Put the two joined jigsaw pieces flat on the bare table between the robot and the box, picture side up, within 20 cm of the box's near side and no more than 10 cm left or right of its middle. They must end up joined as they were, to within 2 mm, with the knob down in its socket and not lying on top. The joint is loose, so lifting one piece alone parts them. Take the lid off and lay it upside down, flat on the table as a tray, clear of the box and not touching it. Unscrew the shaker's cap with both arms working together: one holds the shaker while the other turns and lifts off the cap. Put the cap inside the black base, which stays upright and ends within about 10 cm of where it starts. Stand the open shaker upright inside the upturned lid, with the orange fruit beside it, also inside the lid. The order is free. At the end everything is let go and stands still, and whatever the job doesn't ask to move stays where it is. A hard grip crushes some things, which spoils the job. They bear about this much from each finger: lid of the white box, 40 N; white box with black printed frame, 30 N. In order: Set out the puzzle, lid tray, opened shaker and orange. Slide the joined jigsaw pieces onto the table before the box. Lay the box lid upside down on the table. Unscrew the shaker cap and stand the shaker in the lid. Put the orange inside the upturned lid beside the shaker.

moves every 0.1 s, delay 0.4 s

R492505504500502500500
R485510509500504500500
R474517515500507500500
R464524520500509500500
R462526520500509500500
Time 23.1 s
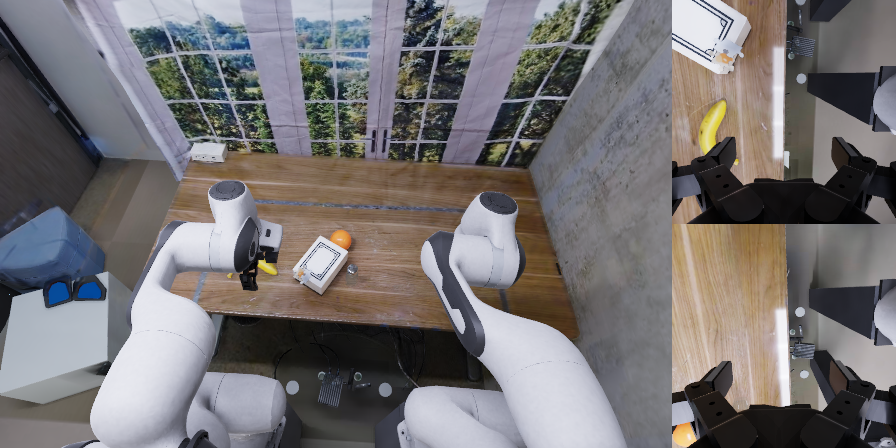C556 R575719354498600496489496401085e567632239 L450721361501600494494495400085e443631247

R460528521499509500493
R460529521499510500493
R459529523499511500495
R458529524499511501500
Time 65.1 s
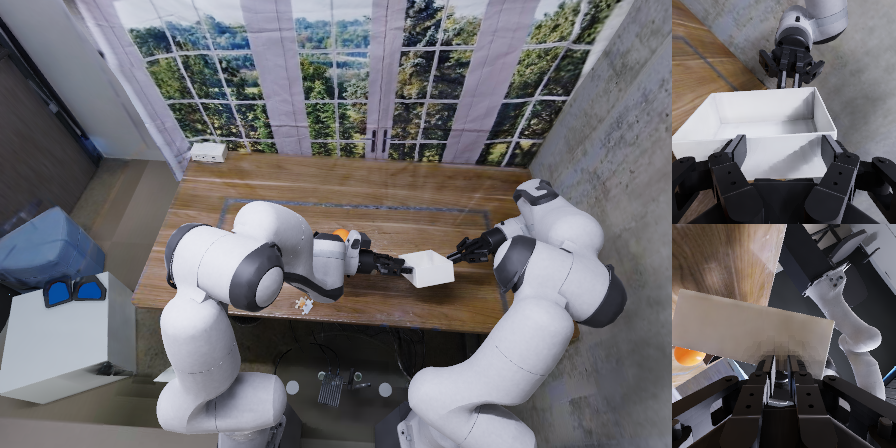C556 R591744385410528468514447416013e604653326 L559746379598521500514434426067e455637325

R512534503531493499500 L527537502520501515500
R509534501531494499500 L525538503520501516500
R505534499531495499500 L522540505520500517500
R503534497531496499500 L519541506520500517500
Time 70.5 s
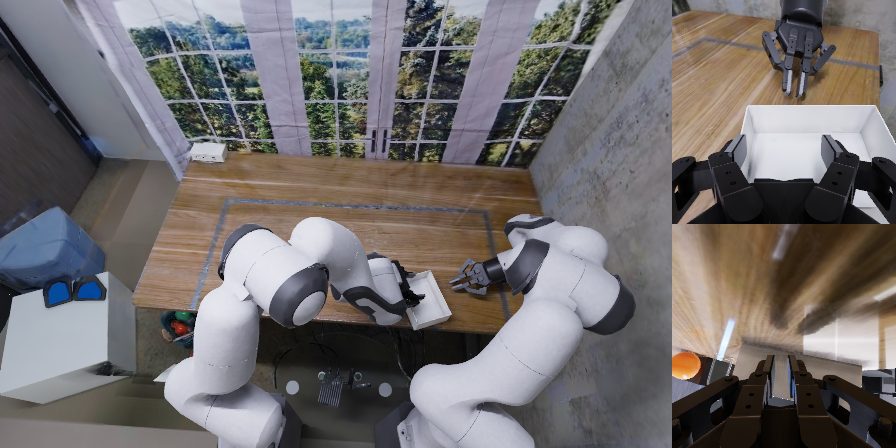C556 R601781381417554486528520406013e610656325 L570771375580554526529502404067e474643324

R494492488 L478495481499501499500
R495493490 L486506484
R497493493 L492513488
R498493496 L498513494
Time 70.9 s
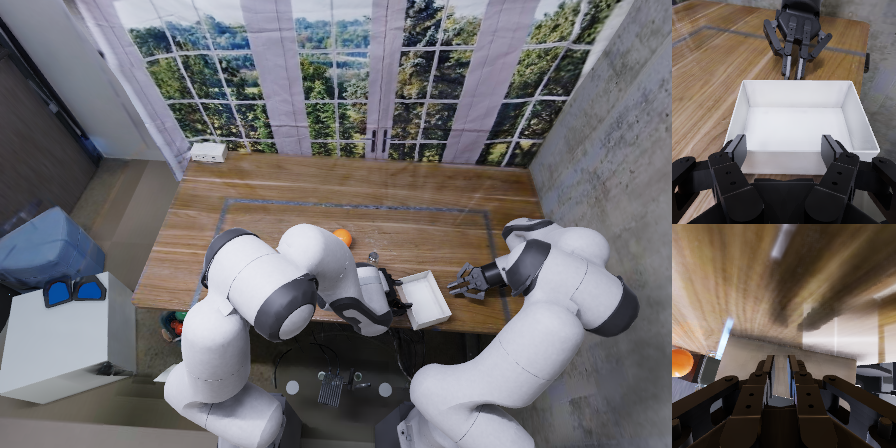C556 R598780376417554486529520406013e608653323 L558770367579556526530501405067e470636317

R500494498 L502515499
R500494498 L504517502
R500494499 L506517503
R500494499 L506517503
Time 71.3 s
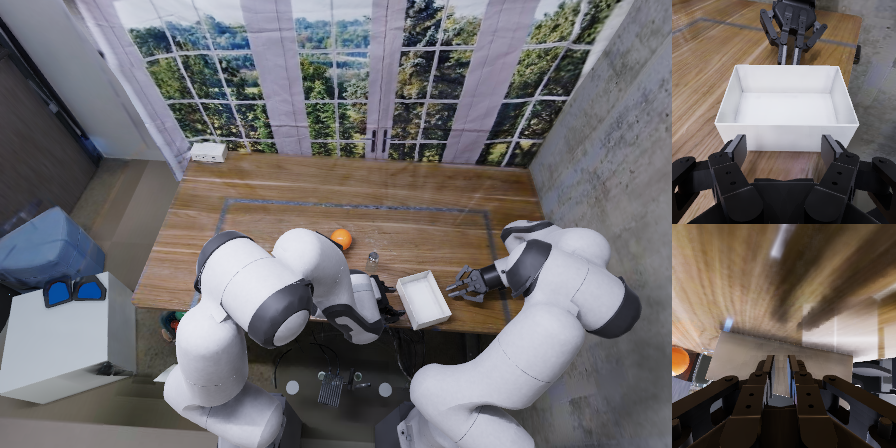C556 R597780374417554486529520406013e608652322 L553772362578557524530500404067e468635315

R500494499 L507513504
R500494499 L508512505
R500494499 L509511506
R500495499 L509512506
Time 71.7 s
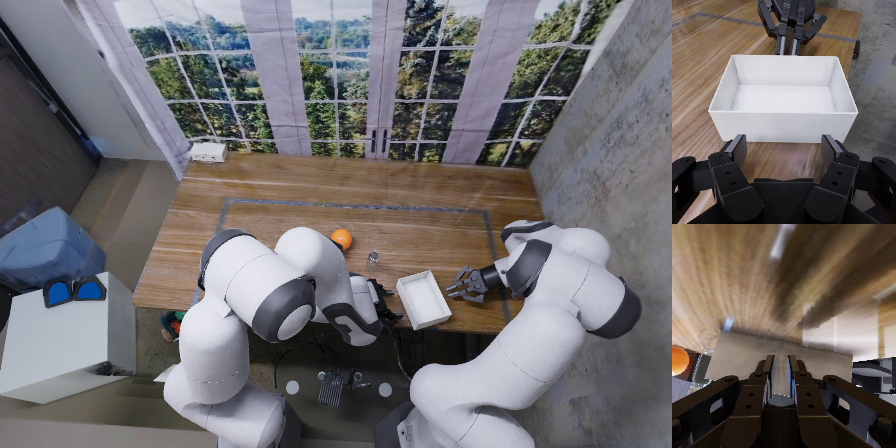C556 R597780374417554486528520406013e608651322 L552775360579557524530499405067e469636317

R500496499 L509512506
R500498499 L509510505
L509507505
L509505505
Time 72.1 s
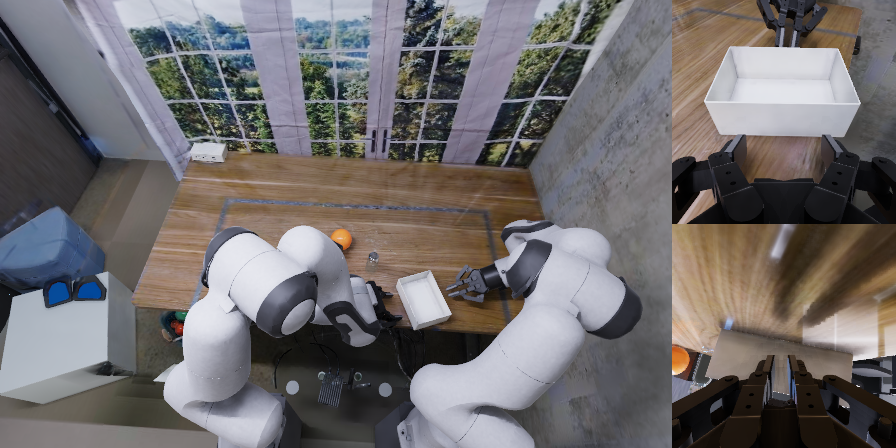C556 R597779374417554486529520406013e607651322 L552778360579557524530499405067e470638319

L509504505
L509503505
L509503505
L508503505
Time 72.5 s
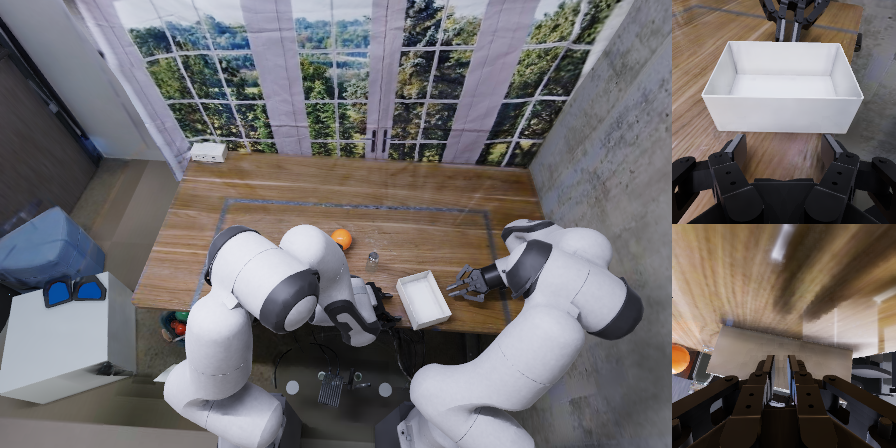C556 R597778373417555487529520406013e607650321 L552780360579557524530499405067e471639320

L506503504
L505503504
L505503503
L505503503
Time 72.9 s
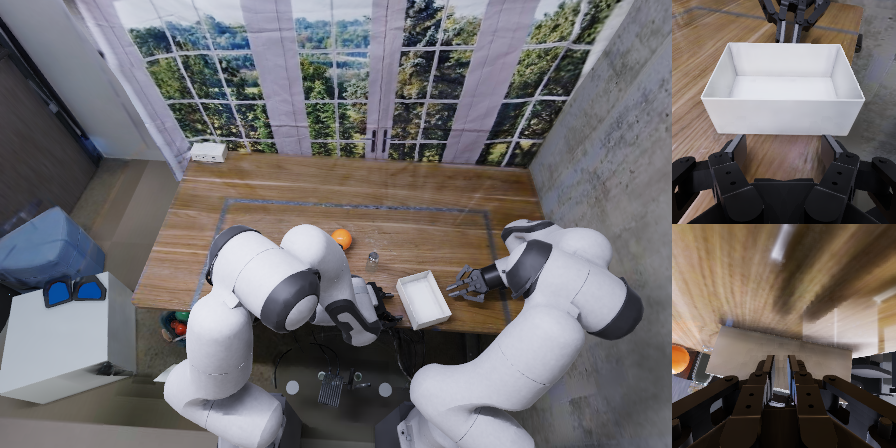C556 R597778373417555487529520406013e607650321 L553780361579556524530499404067e471639321

L505502503
L505502503
L505502503
L505502503
L505502503
L505502503
L503502502
L502502501
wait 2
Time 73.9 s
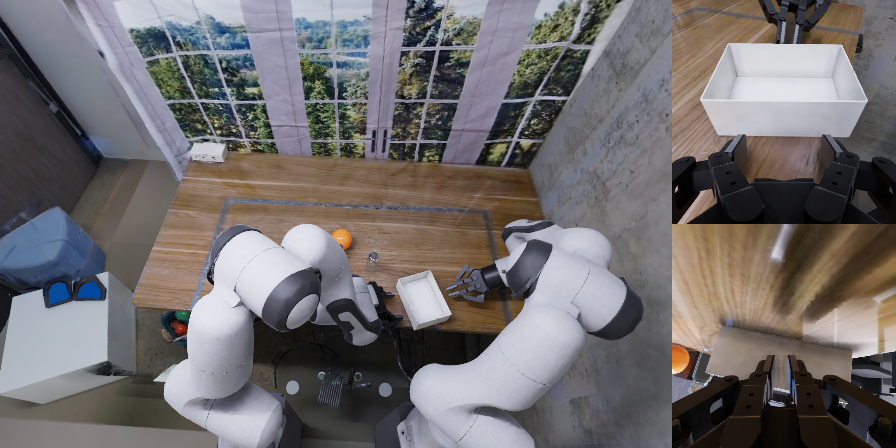C556 R597778373417555487529520406013e607650321 L553780361579556524529500404067e471639321

hold
hold
hold
R496501499 L503499501
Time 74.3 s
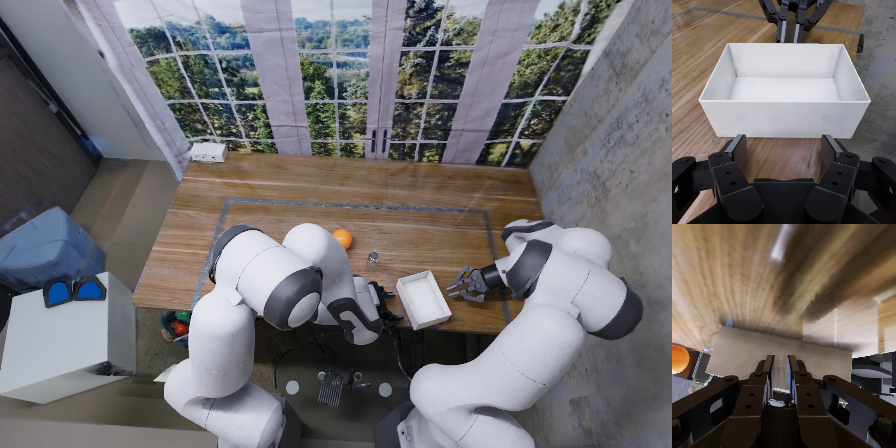C556 R597778373417555487528520406013e607650321 L554781361579556524529500404067e472640322

R493501498 L506498502
R489501496 L510498504
R485501495 L513499504
R486501496 L509501503
R485500496 L508502503
R485498496 L507503503
R486498496 L506503503
R486497496 L506503503
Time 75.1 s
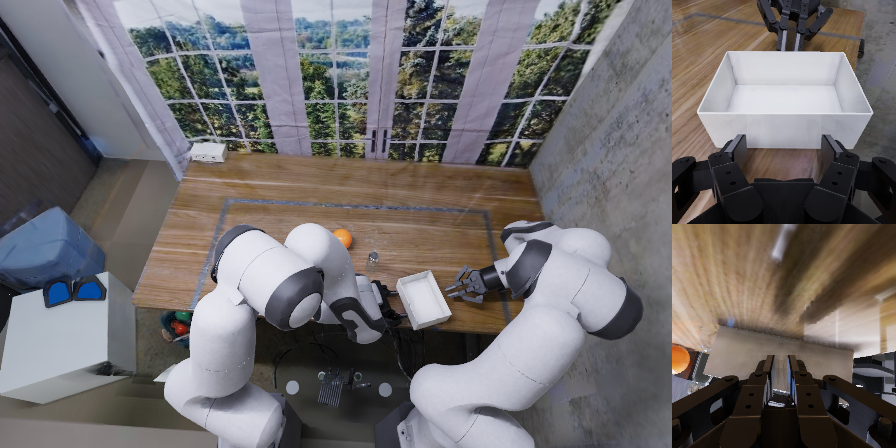C556 R596779373417554487527520406013e607650321 L557779362580555525529500404067e472641322

R486498496 L507503503
R487498496 L506503503
R486498495 L507502503
R486498495 L506502502
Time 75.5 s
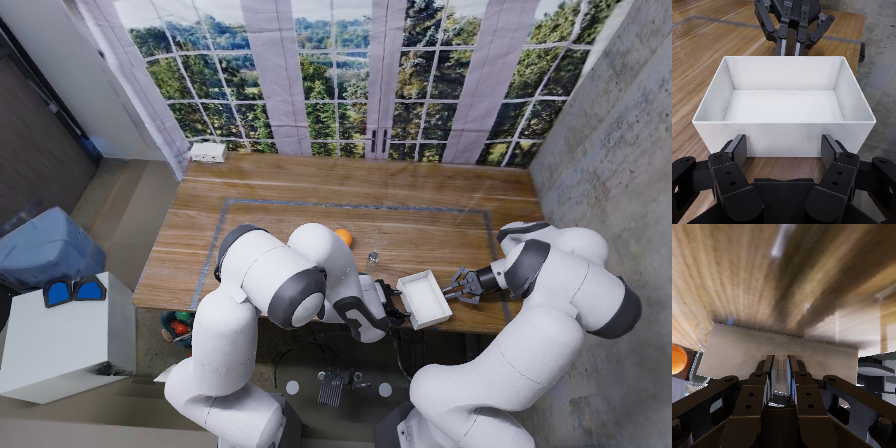C556 R593779372417554487527519406013e606649321 L560779363580554525529500404067e473641323

R485498495 L506502502
R485498495 L506502502
R485498495 L506502502
R485498495 L506502502
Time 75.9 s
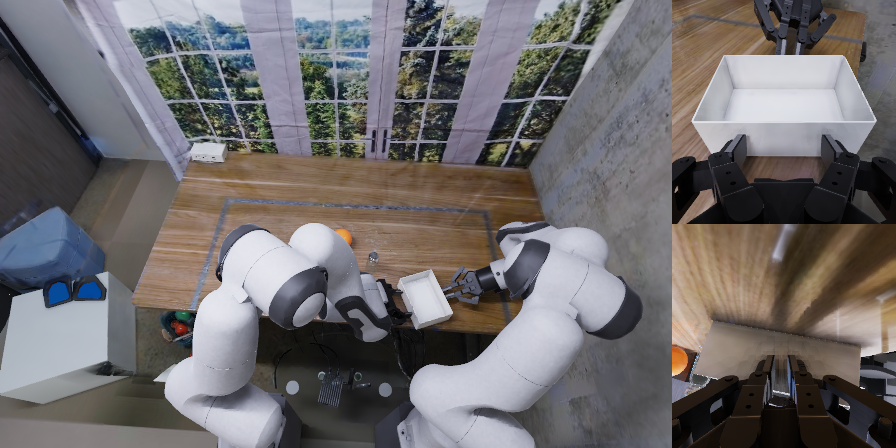C556 R593779372417555488527520406013e605648321 L560780364580555525529500404067e474642323

R485498495 L506502502
R486499495 L506502502
R486499495 L507501502
R487499495 L507501502
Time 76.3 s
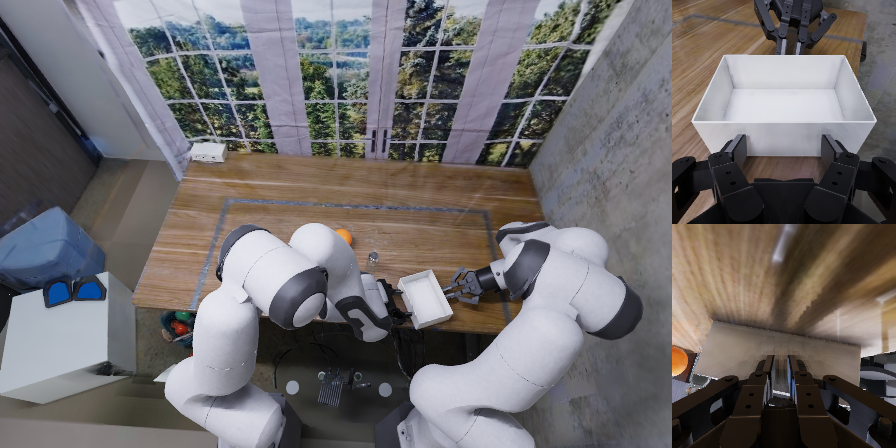C556 R593779372418556488527520406013e605648320 L560780364580555525529500404067e474642323

R487499495 L507500502
R487499495 L507500502
R487499496 L507500502
R487499496 L507500502
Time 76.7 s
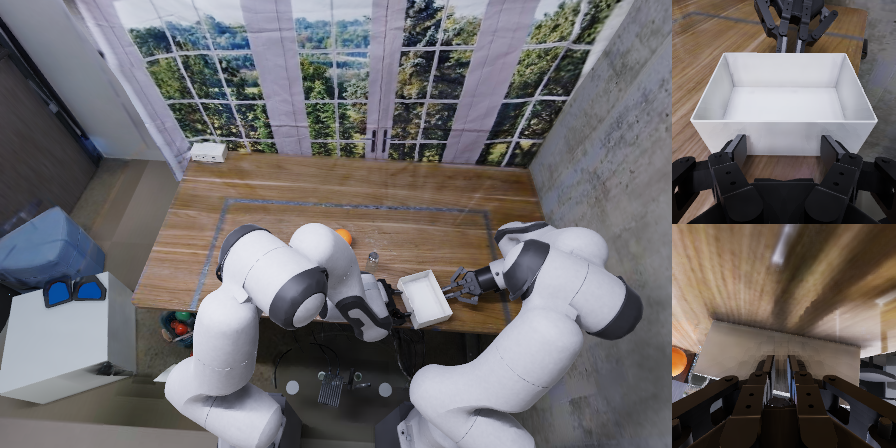C556 R592779372418556488528520406013e604647320 L560780364579556525529500404067e474642323

R487499496 L507500502
R487499496 L507500502
R487499496 L507500502
R487499496 L507500502
R487499496 L507500502
R488495496 L507497502
R488492496 L507493502
R489488497 L508489503
R490484498 L509485504
R494484503 L513483508
R498484506 L517481511
R503487510498499503500 L522481515
R506489513497499503500 L525482518
R509494515496499503500 L527486520499501497500
R510498515495499504500 L529490520498501497500
